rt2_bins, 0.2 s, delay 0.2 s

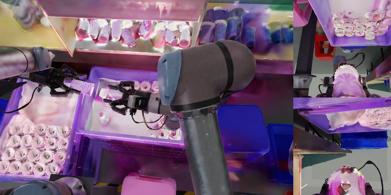R 391 215 57, 16 99 -5, -99 16 1, 56. L 403 323 82, -12 -93 -34, 99 -13 0, 42. Camera 72 3 751, 41 7 -91, 9 -100 -4

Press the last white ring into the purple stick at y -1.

0 128 128 128 128 128 128 206 128 128 128 128 128 128 250
